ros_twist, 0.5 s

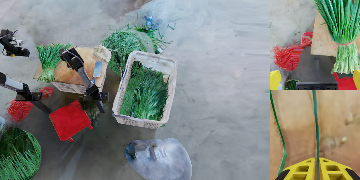R 297 -71 17, 24 -6 -97, -12 -99 4, 5. L 243 277 252, 24 0 -97, -1 -100 0, 93. Camera -618 -603 1333, 46 0 -89, -1 -100 0

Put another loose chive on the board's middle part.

right_twist: {linear: {x: 0.001, y: -0.001, z: -0.001}, angular: {x: 0.00, y: 0.00, z: -0.01}}
right_gripper: {position: 0.001}
left_twist: {linear: {x: 0.000, y: 0.000, z: 0.000}, angular: {x: 0.00, y: 0.00, z: 0.00}}
left_gripper: {position: 0.094}
